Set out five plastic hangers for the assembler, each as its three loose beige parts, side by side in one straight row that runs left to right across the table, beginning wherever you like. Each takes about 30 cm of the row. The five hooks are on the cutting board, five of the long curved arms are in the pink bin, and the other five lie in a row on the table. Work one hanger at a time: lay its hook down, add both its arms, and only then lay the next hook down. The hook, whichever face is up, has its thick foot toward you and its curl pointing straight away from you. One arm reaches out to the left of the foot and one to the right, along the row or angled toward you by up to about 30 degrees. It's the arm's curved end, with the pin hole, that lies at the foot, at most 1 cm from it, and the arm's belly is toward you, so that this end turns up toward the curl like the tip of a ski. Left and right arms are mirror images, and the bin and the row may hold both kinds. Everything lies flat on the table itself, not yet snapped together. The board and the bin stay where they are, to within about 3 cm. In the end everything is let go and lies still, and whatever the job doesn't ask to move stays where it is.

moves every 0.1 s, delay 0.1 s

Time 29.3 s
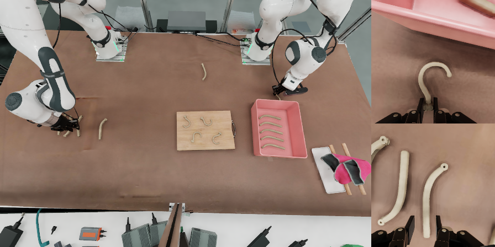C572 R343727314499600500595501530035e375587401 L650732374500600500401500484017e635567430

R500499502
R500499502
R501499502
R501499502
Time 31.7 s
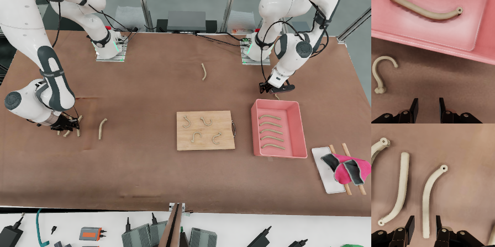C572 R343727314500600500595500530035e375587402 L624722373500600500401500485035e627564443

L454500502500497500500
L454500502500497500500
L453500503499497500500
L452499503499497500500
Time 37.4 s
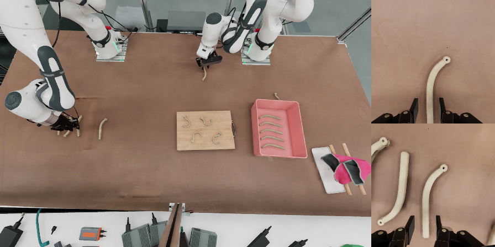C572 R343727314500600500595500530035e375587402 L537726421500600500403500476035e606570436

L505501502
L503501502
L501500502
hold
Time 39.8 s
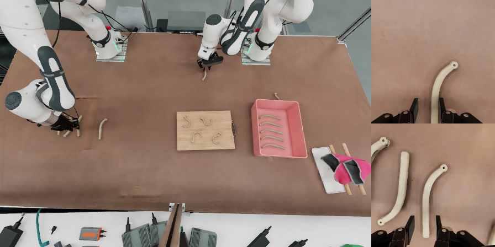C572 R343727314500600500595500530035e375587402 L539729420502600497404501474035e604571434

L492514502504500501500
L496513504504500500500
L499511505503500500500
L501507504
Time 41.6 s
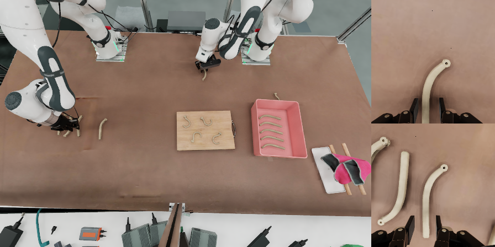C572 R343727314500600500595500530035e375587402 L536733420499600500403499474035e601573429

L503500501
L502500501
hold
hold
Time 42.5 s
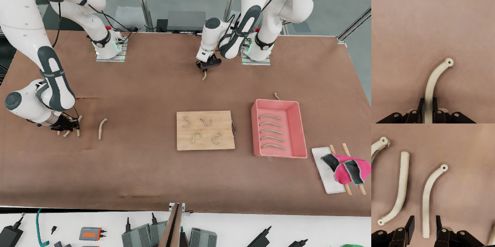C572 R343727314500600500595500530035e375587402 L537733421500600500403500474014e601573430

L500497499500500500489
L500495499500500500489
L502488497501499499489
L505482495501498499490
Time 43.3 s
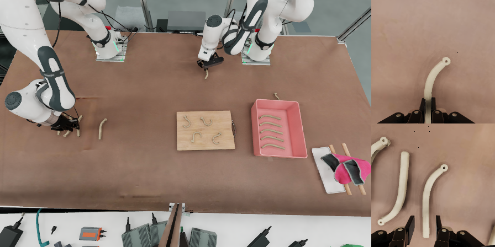C572 R343727314500600500595500530035e375587402 L539726418500600502406501467011e606570435

L539487467499487498490
L540492468500487498490
L540497471501486499490
L540499471501486499490
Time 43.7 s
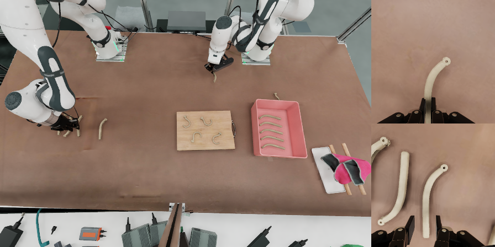C572 R343727314500600500595500530035e375587402 L550722409502600501412503453011e612566443

L540499472501486499490
L540498472501486499490
L540498474502486499490
L541497475502486499490
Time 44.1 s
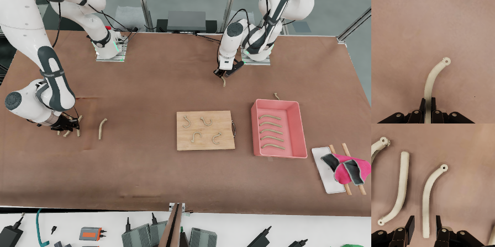C572 R343727314500600500595500530035e375587402 L562723401504600502421504439011e614566444

L542497476502485499490
L543497477502485499490
L544497479502485500490
L544498480502485500490
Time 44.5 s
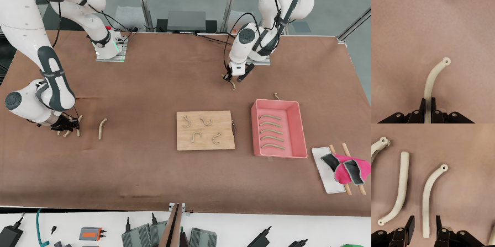C572 R343727314500600500595500530035e375587402 L574723394505600504433506426011e617565445

L545498482502485500490
L545498483502485500490
L546498485502485500490
L546497486502485500490
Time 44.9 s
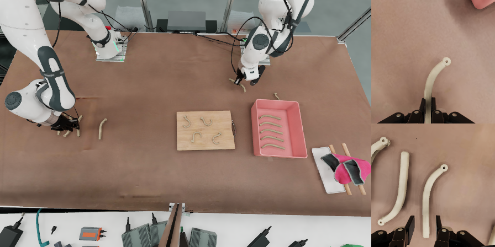C572 R343727314500600500595500530035e375587402 L588723389505600506448508415011e619565445

L547497488502485500490
L547497488502484500490
L547498490502484500490
L548498491502484500490
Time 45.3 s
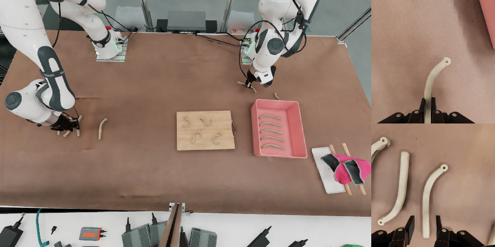C572 R343727314500600500595500530035e375587402 L602723385504600509464510407011e622564445

L549499493503484500490
L548499494503484500490
L536499496502489500490
L531503497502491500490
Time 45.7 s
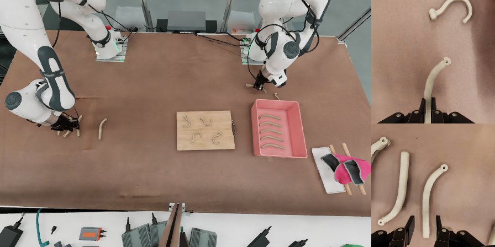C572 R343727314500600500595500530035e375587402 L615723383502599511482511402011e624564444

L526506498502493499490
L524508498502494499490
L521512498502495499490
L517515498502495500490
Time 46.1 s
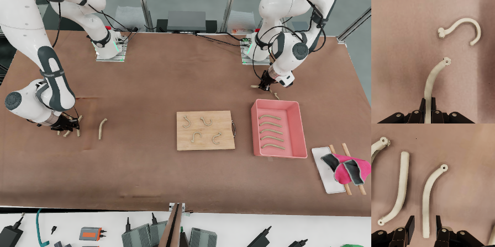C572 R343727314500600500595500530035e375587402 L622723382501599512491512401011e626564444

L513517498502496500490
L510518498
L509519497
L508519496501499500490
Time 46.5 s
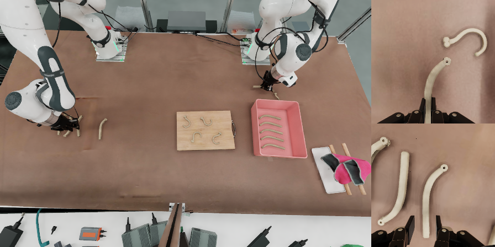C572 R343727314500600500595500530035e375587402 L626724383501599513495513401011e627564442

L507519495
L507518495501498500490
L506517495
L505515495
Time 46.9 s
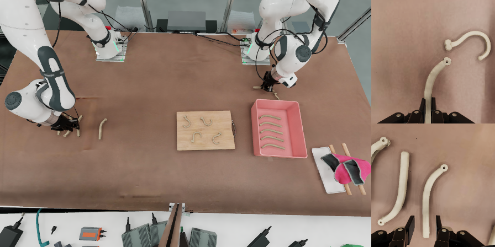C572 R343727314500600500595500530035e375587402 L627726383501599513497513401011e627565439

L504514494
L504512494
L504511494
L504511494
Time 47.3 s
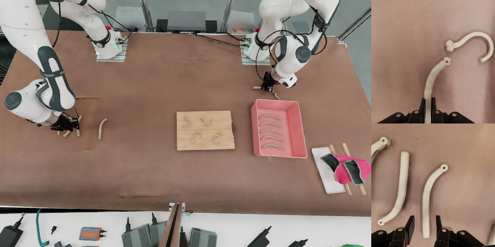C572 R343727314500600500595500530035e375587402 L627727383501599513498513401011e628565438

L503511493
L502511495
L501509497
L499507498
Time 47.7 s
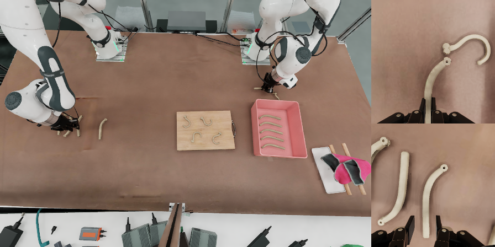C572 R343727314500600500595500530035e375587402 L628728382501599513497513401011e629566436

L499504499
hold
hold
L500497501
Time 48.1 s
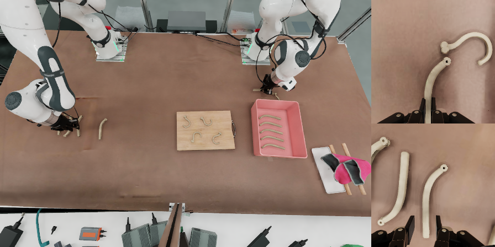C572 R343727314500600500595500530035e375587402 L628730381501599514497514401011e629567432

L501497502
L501497502
L501497502
L501497502
L501497502
L501497502
L502497503
L503498505499502500490
L504499506
L504500506
L504501505
L504502504
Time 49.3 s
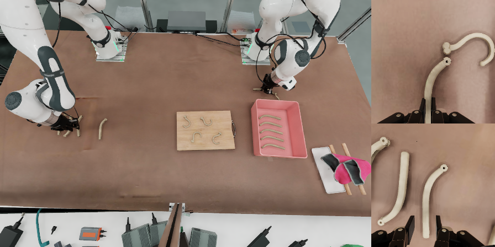C572 R343727314500600500595500530035e375587402 L628731382501599514497514401011e629567432

L503502503499503500490
L503501502500503500490
L502501502
L502501501
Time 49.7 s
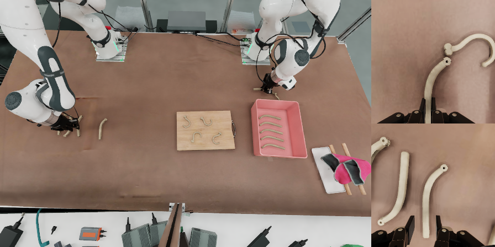C572 R343727314500600500595500530035e375587402 L629731383501599514497514401011e629567432

L502501501
hold
hold
hold
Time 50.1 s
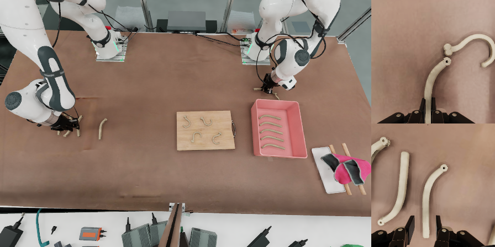C572 R343727314500600500595500530035e375587402 L629731383501599514496514401011e630567432

hold
hold
hold
hold
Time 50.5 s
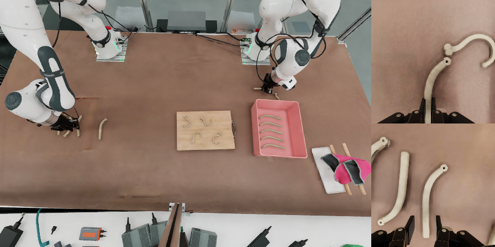C572 R343727314500600500595500530035e375587402 L629731383501599514495514401011e630567432

L499500500500500500530
L499501500500500500530
L499499500500500500530
L499498500500500500518
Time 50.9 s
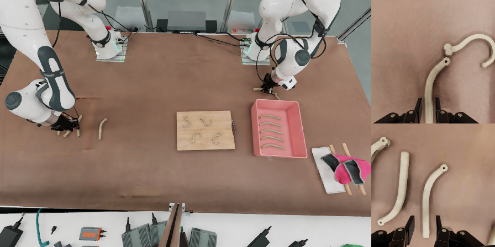C572 R343727314500600500595500530035e375587402 L629731383501599514495514401030e630567432

L499495500500500500505
L499492500
L500486497
L500480494
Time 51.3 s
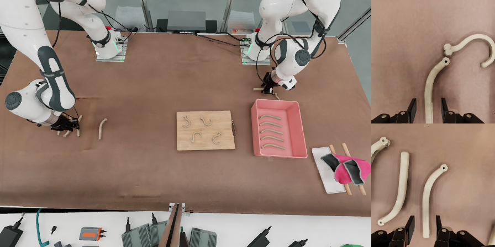C572 R343727314500600500595500530035e375587402 L629731383501599514495514401041e630566433

L502471489500501500500
L502464483500502501500
L503459477501503501494
L503456473501503501494
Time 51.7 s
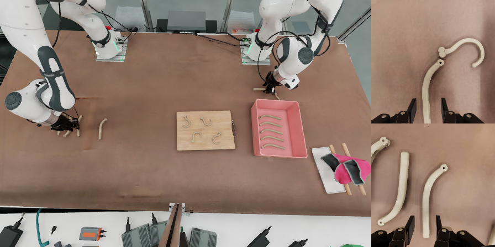C572 R343727314500600500595500530035e375587402 L630725380502599513492513401041e629565438

L502456472501503501494
L502456471501503501500
L502457472501503501500
L503458472502503501500
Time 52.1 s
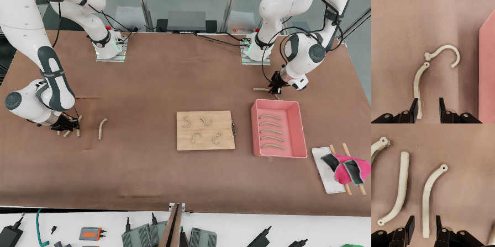C572 R343727314500600500595500530035e375587402 L632714372503599512489512401035e628564445

L504463468502504501500
L505467465502505501500
L506478460502506500500
L506487456503506500500
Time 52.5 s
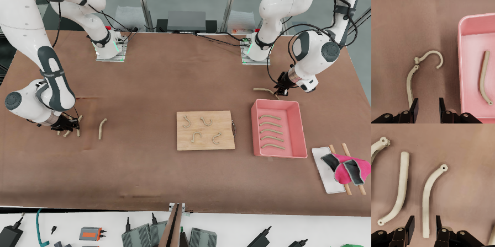C572 R343727314500600500595500530035e375587402 L634704363503599511485511402035e628564448

L506497453504506501500
L505506451505506501500
L505514449505506502500
L505519449505506502500
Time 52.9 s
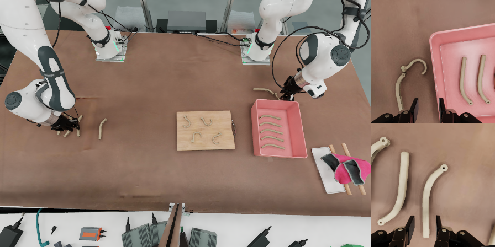C572 R343727314500600500595500530035e375587402 L637700352505599509479510403035e629565442

L503529456505506502500
L502537462505505501500
L500544470504504501500
L498545474503502501500
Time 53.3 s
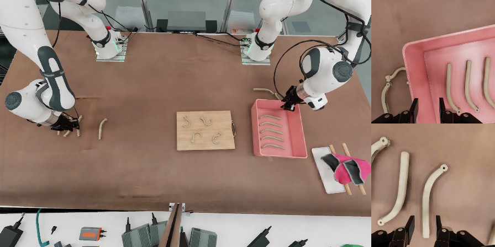C572 R343727314500600500595500530035e375587402 L639706342505599511474512404035e632568429

L497539479
L496533483
L496528485
L495523486501501501500
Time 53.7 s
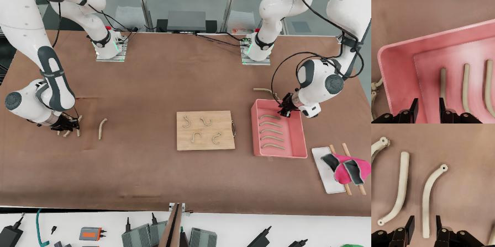C572 R343727314500600500595500530035e375587402 L640716339505599513472514405035e634572419

L495521487
L495518488
L495517489
L495517489
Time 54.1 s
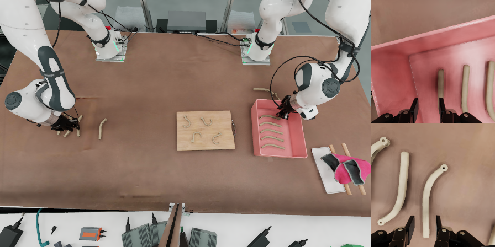C572 R343727314500600500595500530035e375587402 L640720338504599513472514405035e635573415

L495518490
L495518490
L495516490
L495513490
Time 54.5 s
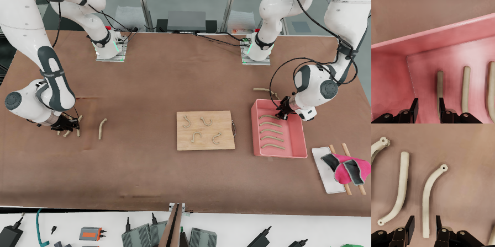C572 R343727314500600500595500530035e375587402 L640722338504599513471514405035e635574414

L494511490
L494509490
L494509490
L494508492
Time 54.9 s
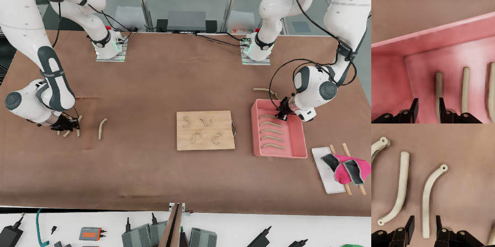C572 R343727314500600500595500530035e375587402 L640723337504599513471514405035e636575412

L495507494
L497504497
hold
L501498501
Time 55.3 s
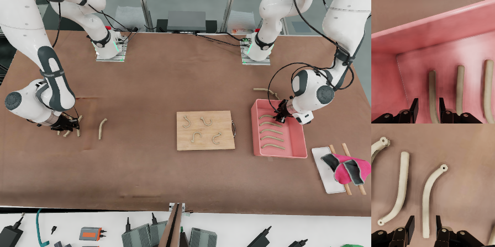C572 R343727314500600500595500530035e375587402 L638726335504599514470514406035e636577409

L501497502
L500497503
L500497503
L500497503
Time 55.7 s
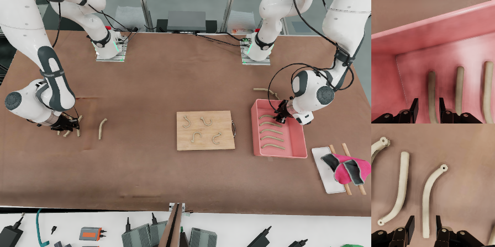C572 R343727314500600500595500530035e375587402 L639726335504599514471514405035e636577409

L500497503
L500497503
L500497503
L500497503
L502500501
L504503499500499499500
L504503499
L503506498
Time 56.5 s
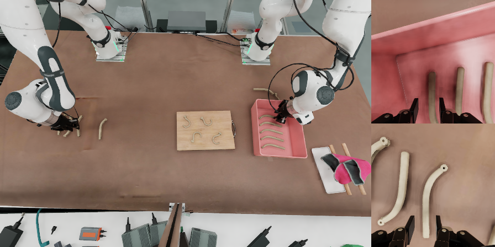C572 R343727314500600500595500530035e375587402 L639726335504599514472514405035e636577409

L502509498
L501509497
L501512497
L500515497
L500516497
L500518497
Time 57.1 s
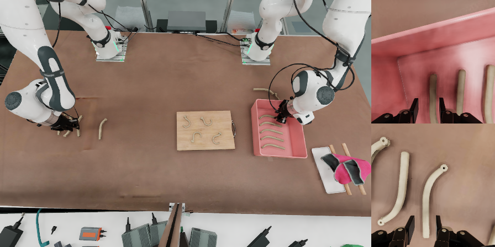C572 R343727314500600500595500530035e375587402 L640726335505599514473515405035e636577409

L500517496
L500516495
L500514495
L500513495
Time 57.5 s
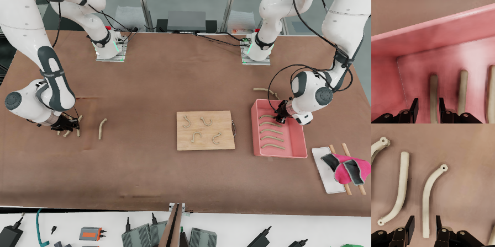C572 R343727314500600500595500530035e375587402 L640728335505599514473515405035e636578408

L500512495
L500511495
L500510495
L500508496
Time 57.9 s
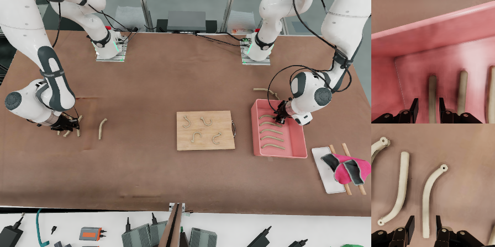C572 R343727314500600500595500530035e375587402 L640730335505599514472515405035e636579407

L500504496
L500501496
L500498497
L500497499
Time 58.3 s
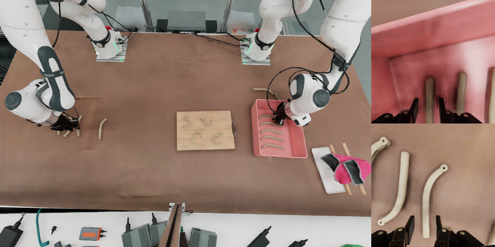C572 R343727314500600500595500530035e375587402 L640732334504599514472514405035e636580405

L500498501
L500498502
L500499502
L500499502
L500499502
L500499502
L500499502
L500499502
L500499502500499500465
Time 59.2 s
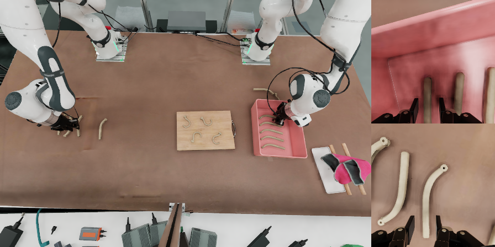C572 R343727314500600500595500530035e375587402 L640731334504599513472514405035e636580405

L500499502500499500465
L500499502500499500467
L500498502500500501484
L500496502500500501488
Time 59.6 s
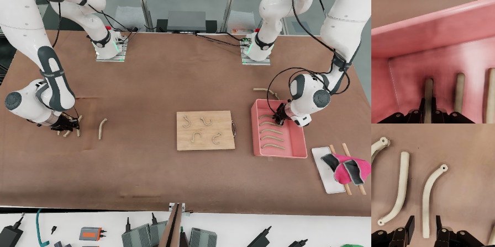C572 R343727314500600500595500530035e375587402 L640732334505599513473514405012e636580405

L500493502500500501488
L500486502500500501488
L500479501
L500466501
L499456501
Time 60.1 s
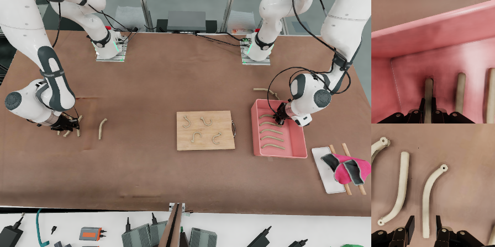C572 R343727314500600500595500530035e375587402 L640730334505599514473515405012e636579406

L500449503
L500446506
L502446511498499503490
L504448516498499503490
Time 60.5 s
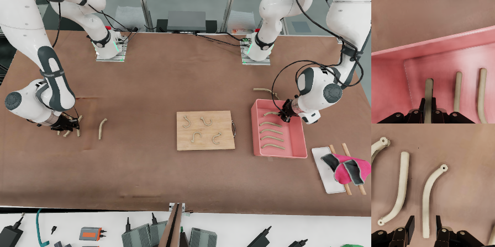C572 R343727314500600500595500530035e375587402 L642717334506599514474515405012e635574414

L510455525497498503490
L516462532497497504490
L521473539496496504490
L524481543496496504490
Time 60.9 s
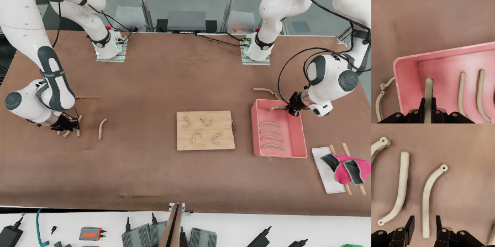C572 R343727314500600500595500530035e375587402 L645705338506599513478514403012e634569425

L525488545496496504490
L525493544495496504490
L525496542494495503490
L525499540493495503490
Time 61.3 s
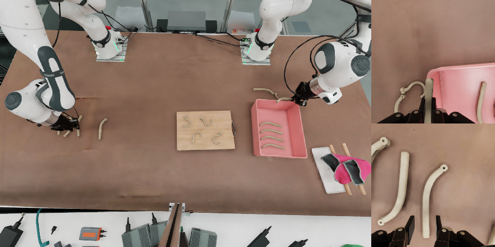C572 R343727314500600500595500530035e375587402 L654702350504599513483513402012e633566435

L523506538492495503490
L522512536492496503490
L520520533492497502490
L519526530493497502490
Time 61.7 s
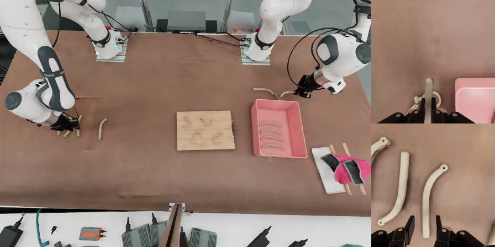C572 R343727314500600500595500530035e375587402 L662705362502599510489510401012e634564443

L518529528493497502490
L519530526494497502490
L520532525494497501490
L521533523494497501490
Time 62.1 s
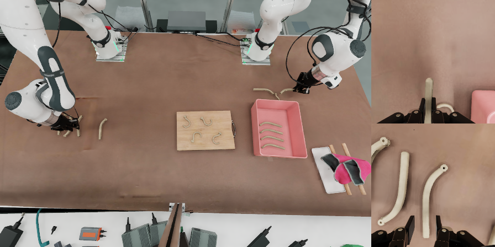C572 R343727314500600500595500530035e375587402 L667713371501600506493506400012e635564443

L516527516495498501490
L515526513496498501490
L515523511497498500490
L515521509497499500490
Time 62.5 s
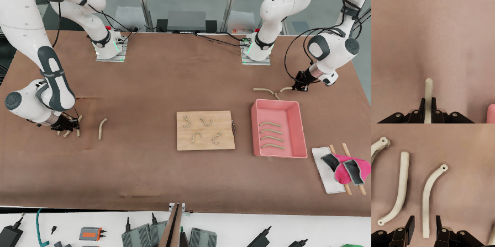C572 R343727314500600500595500530035e375587402 L671720377500600504497504400012e637565441

L514520509497499500490
L512519507497499500490
L511517506
L509514504
